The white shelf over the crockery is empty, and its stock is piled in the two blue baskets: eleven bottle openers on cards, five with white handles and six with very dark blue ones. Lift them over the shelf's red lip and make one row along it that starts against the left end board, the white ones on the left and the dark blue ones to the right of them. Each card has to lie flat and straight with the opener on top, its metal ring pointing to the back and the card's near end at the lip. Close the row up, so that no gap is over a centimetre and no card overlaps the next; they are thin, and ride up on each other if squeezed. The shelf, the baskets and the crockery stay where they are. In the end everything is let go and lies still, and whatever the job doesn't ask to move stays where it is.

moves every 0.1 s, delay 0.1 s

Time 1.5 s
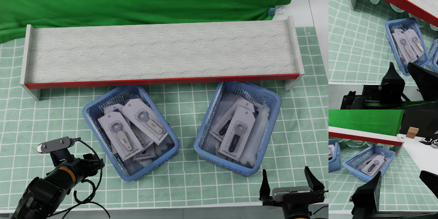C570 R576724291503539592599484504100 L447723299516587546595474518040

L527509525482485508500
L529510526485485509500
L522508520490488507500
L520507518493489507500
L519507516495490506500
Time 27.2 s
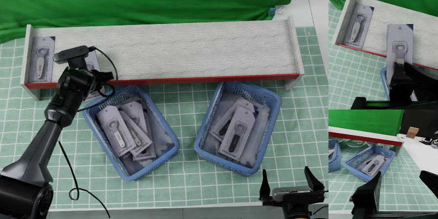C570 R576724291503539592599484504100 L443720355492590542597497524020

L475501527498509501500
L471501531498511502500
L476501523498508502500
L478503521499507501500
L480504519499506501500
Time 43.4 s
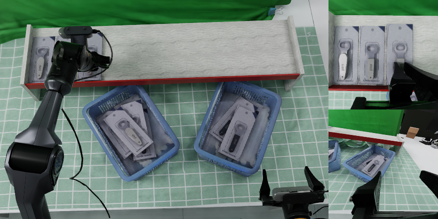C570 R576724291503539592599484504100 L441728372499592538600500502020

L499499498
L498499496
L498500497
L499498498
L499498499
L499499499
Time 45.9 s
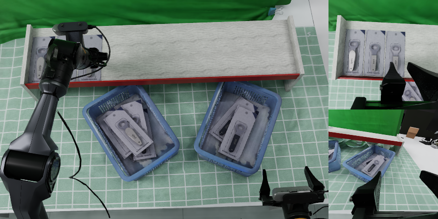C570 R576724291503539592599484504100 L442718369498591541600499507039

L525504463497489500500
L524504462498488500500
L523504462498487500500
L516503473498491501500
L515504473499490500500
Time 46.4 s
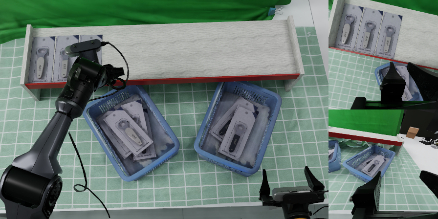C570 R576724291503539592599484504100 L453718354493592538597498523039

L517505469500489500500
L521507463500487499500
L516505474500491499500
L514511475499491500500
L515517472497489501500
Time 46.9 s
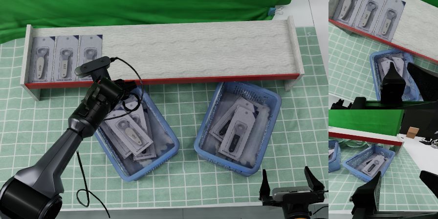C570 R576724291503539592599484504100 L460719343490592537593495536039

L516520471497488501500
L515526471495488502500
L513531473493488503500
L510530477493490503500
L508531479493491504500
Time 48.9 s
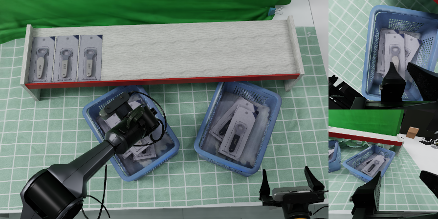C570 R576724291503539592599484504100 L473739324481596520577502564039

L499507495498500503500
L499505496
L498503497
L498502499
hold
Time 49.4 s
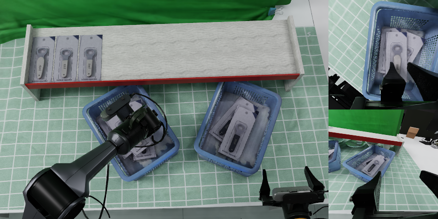C570 R576724291503539592599484504100 L473740323479596518576505564039

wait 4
L500505500499501501500
L500511501
L500514501498501501500
L501515501
L502514502
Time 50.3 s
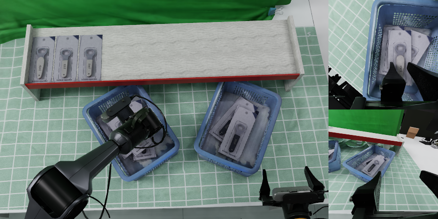C570 R576724291503539592599484504100 L472744322476596515576509564039

L502513503
L503508504
L503504504
L502503503501500498495
L502503503501500499495
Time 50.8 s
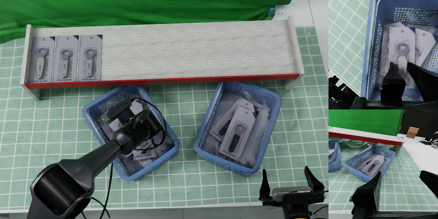C570 R576724291503539592599484504100 L472747322476596515576509564038

L502503503501500499491
L502503502501500499491
L501503502500501499491
L500502500500500500491
L499493500500500500491
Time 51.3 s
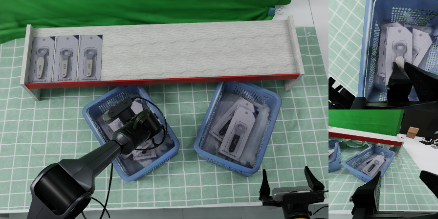C570 R576724291503539592599484504100 L473747323477596517577507564023

L499484500500500500491
L498471502503500498491
L498458505507500496495
L501447507513502496495
L501444507518505498495
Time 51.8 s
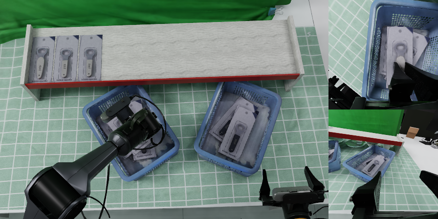C570 R576724291503539592599484504100 L472742323478596520577504563020

L501444506522507501505
L500446503523508503500
L500454503520507503500
L499460503518505502500
L499473502512503501500
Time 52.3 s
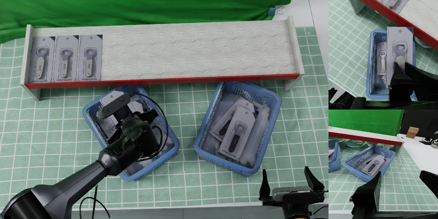C570 R576724291503539592599484504100 L472724325479586546584491554020

L499482501507501500500
L499488501503500499500
L500489500
L500489500
L500489500
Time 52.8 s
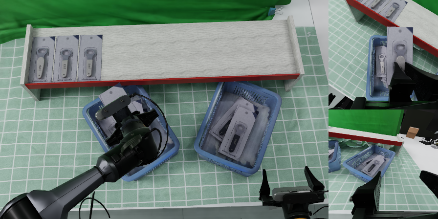C570 R576724291503539592599484504100 L472721325479583552585489552020

L500491500
L500493500
L501495501
L501497501
L501498501
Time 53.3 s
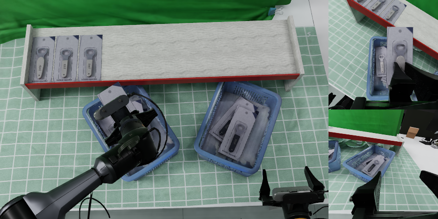C570 R576724291503539592599484504100 L472719325480582553584488552020

hold
hold
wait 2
L498500507499502500500
L497500515498505501500
L494501528497509501500
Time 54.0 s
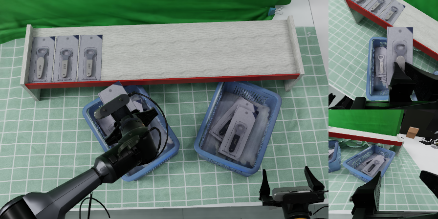C570 R576724291503539592599484504100 L472718326480582553585488551020

L492503537495511500500
L495506535495511500500
L496506537495512500500
L495506540495513500500
L496505541495513500500
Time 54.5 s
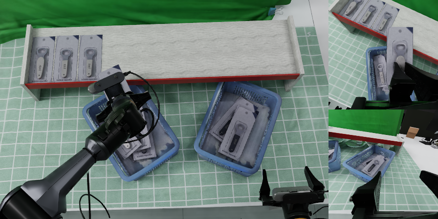C570 R576724291503539592599484504100 L468717339485585550591493540020

L495505543496514500500
L495506544496514500500
L496505542497514500500
L496505543498513500500
L496505544498513500500
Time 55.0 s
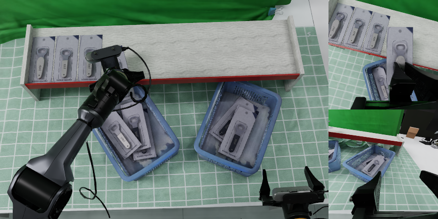C570 R576724291503539592599484504100 L465718356493588546597496523020

L496505542498513500500
L496506527498509500500
L495510520497507500500
L495513518496505500500
L496514518496505500500
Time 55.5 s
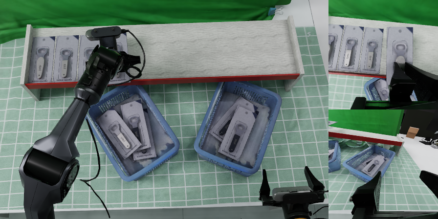C570 R576724291503539592599484504100 L463720369498589545600498508020

L495513516496504500500
L495511513497503499500
L496508510498502499500
L497509506497501499500
L497510504497500499500
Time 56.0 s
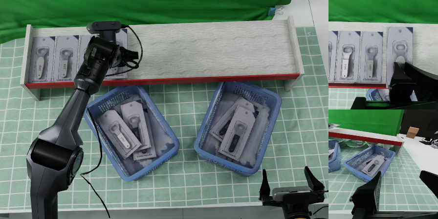C570 R576724291503539592599484504100 L461723374499591541600500503020

L496512503497500499500
L496512502497500499500
L496510503
L498508503
L499505503
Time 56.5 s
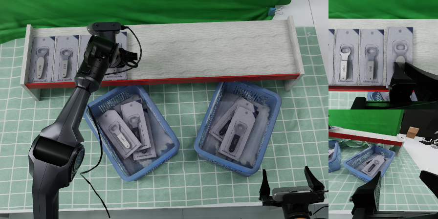C570 R576724291503539592599484504100 L460726374499593538600501502020

L499504502
L499503502
L499503503
L499503503
L499503502
L500502502
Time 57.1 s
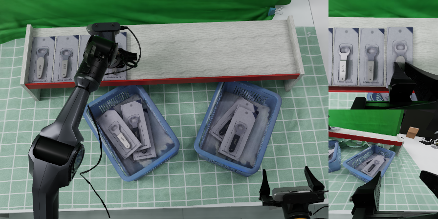C570 R576724291503539592599484504100 L460727374499593537600500502020

L500501502
hold
hold
hold
hold
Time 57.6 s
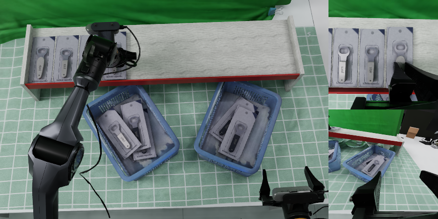C570 R576724291503539592599484504100 L460727375500593538600499502020

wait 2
L499501498498500500500
L498501497497500500500
L498501497
L498500497
L499500498
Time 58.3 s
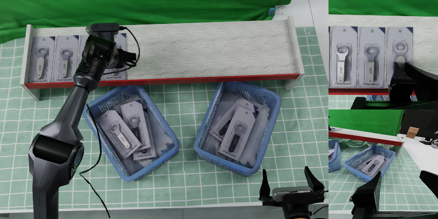C570 R576724291503539592599484504100 L460728375500593536600499502020

L499501498
hold
hold
hold
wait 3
L500500499499500500514
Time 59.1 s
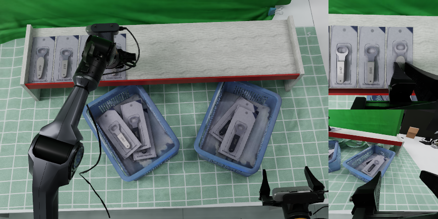C570 R576724291503539592599484504100 L460729375500593536600499502020

L500499499500500500514
L500496499500500500509
L500493499
L500485500502500499500
L500478501504500499500
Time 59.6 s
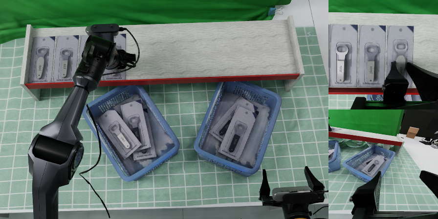C570 R576724291503539592599484504100 L459729374500594535600499502033

L501471499507499498495
L501468497509498497495
L503477482506494496500
L504486471503491495500
L506493464500489495500
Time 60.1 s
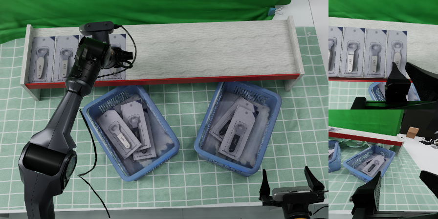C570 R576724291503539592599484504100 L459720370502592540600495507029

L508495461499489495500
L508495460499489495500
L508496460500489495500
L506496473501492496500
L506498473502491496500
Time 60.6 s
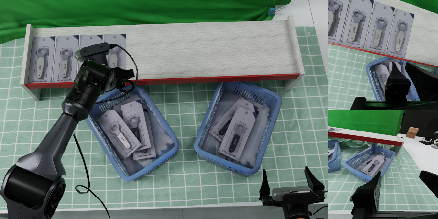C570 R576724291503539592599484504100 L460719352501593537597490524029

L506501469502490495500
L507502463502488494500
L506501474503492496500
L506508477503492496500
L506515476504491496500
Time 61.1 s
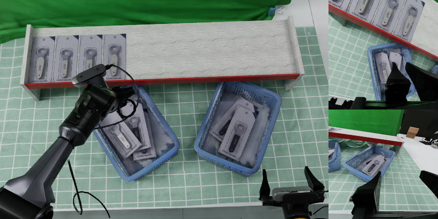C570 R576724291503539592599484504100 L462720338501593537591484538029

L506518476503491495500
L506523478504491495500
L506527481504491495500
L506526485504492495500
L506524487504493496500
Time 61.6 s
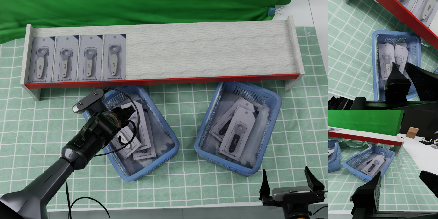C570 R576724291503539592599484504100 L462730327500592539584479550029

L506520489504494496500
L506518490503495497500
L506514492503496497500
L506511494503498497500
L506507496502499498500
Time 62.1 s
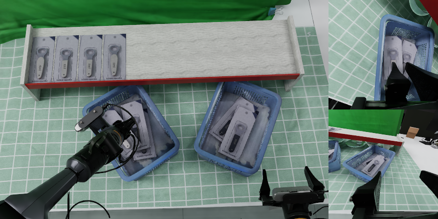C570 R576724291503539592599484504100 L462739321499591541578475558029

L506506497
L505505497502500499500
L505507497
L504508497502500499500
L505507497501500499500
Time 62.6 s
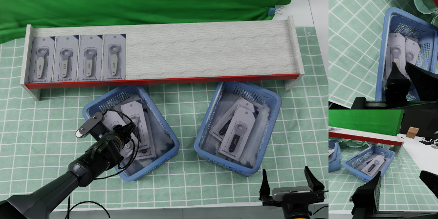C570 R576724291503539592599484504100 L463742319500591542576472559029

L505506497
L505504498
L504504499
L504503500
L504502500
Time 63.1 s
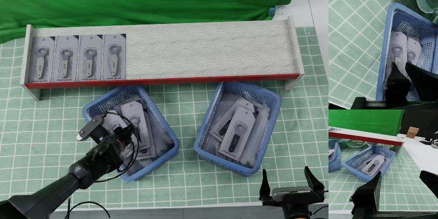C570 R576724291503539592599484504100 L463743318500590543574471561029

L504502500
L504502500
L503502500
L502502501
hold
hold
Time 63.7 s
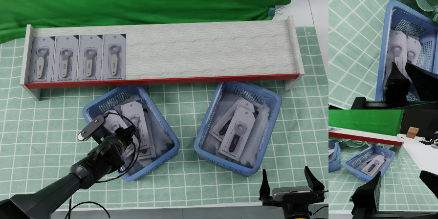C570 R576724291503539592599484504100 L464744318500590543575472559029

hold
hold
L503505502
L505511504499500501500
L505514504
L505513505
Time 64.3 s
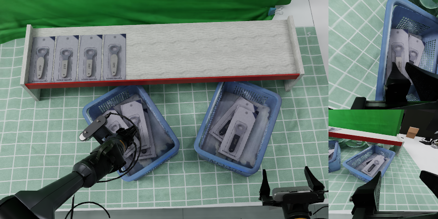C570 R576724291503539592599484504100 L464747319499591542576473559029

L505510505
L505510504
L503506503
L502503502
L501502501
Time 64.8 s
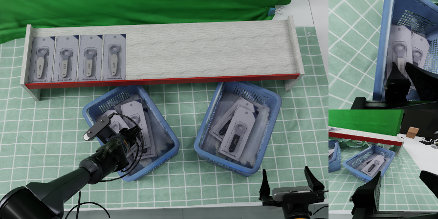C570 R576724291503539592599484504100 L466751320499591543576473559029

L500502500
L500502500500500501495
L500502500500500501495
L500502499500500500491
L500501499499500500491
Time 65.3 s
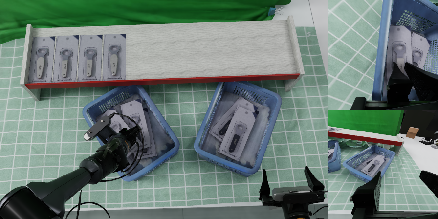C570 R576724291503539592599484504100 L466751321499590543576472559023

L500492499499500500491
L500482500499500500491
L501468501500499500495
L502456503501499500495
L501448504503500501495
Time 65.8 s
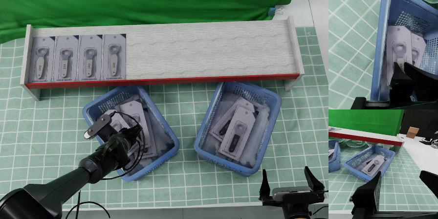C570 R576724291503539592599484504100 L467747320500591542576473559020

L501447503504502503505
L499444502508505507500
L498441501511508511500
L497448501512508512500
L496455502512507511500
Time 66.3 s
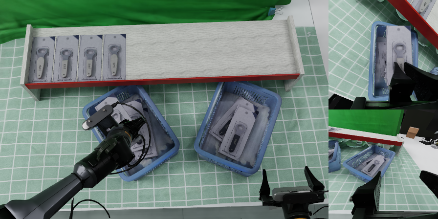C570 R576724291503539592599484504100 L468728321495587548582476552020

L495470503508504507500
L495480503505501503500
L496487502503500501500
L497488501
L497488501
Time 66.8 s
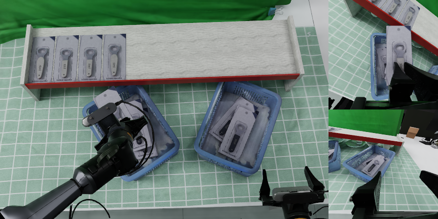C570 R576724291503539592599484504100 L468721322491584554586479546020

L497488502
L497491502
L498494501
L499498500
hold
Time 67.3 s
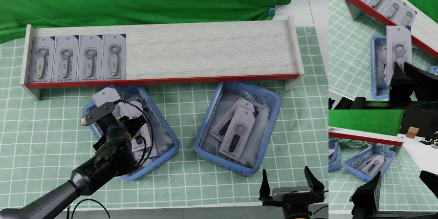C570 R576724291503539592599484504100 L467719322491582556586478546020

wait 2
L502500508500502501500
L504499516499504502500
L507500528499508503500
L508503537497509504500
L510505535497509503500
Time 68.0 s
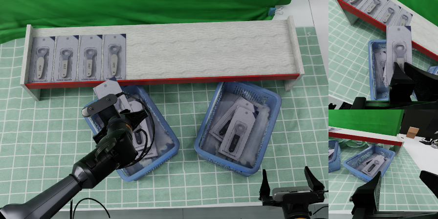C570 R576724291503539592599484504100 L468717328491582556589481541020

L512505537497510503500
L513505539497511503500
L513504541497512503500
L514505542498512502500
L514505542498512502500
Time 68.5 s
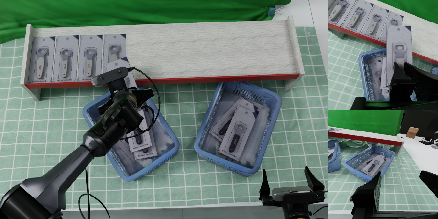C570 R576724291503539592599484504100 L472717344494584554595489528020

L514505541498511502500
L515505542498511502500
L514506541497511503500
L512507539497511503500
L507508525497507502500
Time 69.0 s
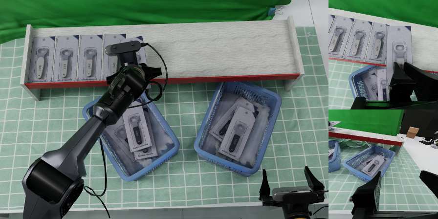C570 R576724291503539592599484504100 L478718362499585553599493512020

L504511520496505501500
L503513518495504501500
L503514518495505501500
L502514516495504501500
L502512513496503500500
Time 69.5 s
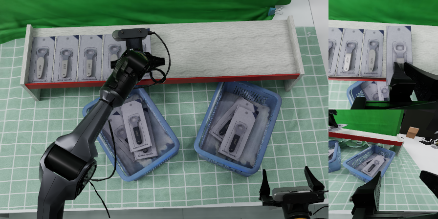C570 R576724291503539592599484504100 L480721370501587549600497504020

L501509509497502500500
L499509506
L498511503497500499500
L498512502497500499500
L498513502496500499500
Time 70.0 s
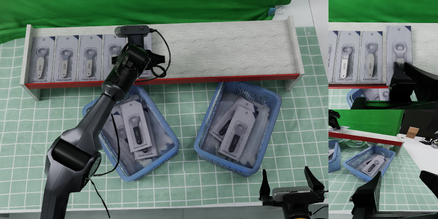C570 R576724291503539592599484504100 L480724373500589546600499501020

L498511502497500499500
L498508502
L499506502
L500505502
L500505502
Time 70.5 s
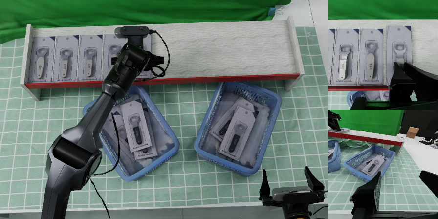C570 R576724291503539592599484504100 L479726373500590544600500500020

L500505502
L500504502
L500503502
hold
hold
hold
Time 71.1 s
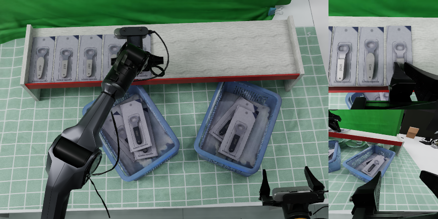C570 R576724291503539592599484504100 L479728373501590543600499501020

hold
L499499500
L497499499
L497500498
L497500498
L498500498
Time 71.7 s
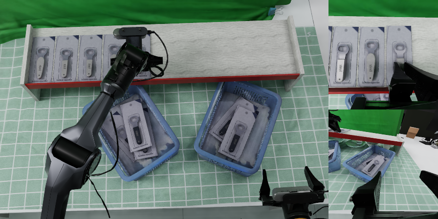C570 R576724291503539592599484504100 L478728373501590543600499501020

L499501498
L499501498
hold
L499500498
L499500498
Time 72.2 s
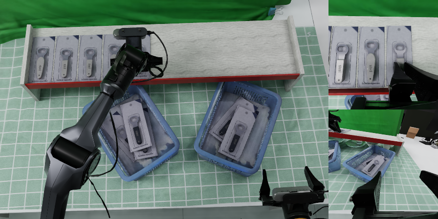C570 R576724291503539592599484504100 L478729374501590543600498501020

L499500498
L499500498
hold
hold
hold
hold
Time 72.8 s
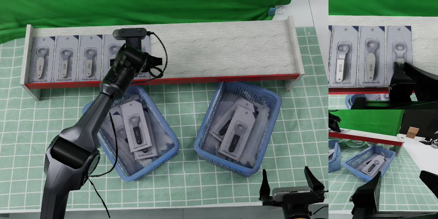C570 R576724291503539592599484504100 L478729373501590543600498501020

L500499500499500500514
L500499500500500500514
L500495500500500500509
L500493500
L500486499
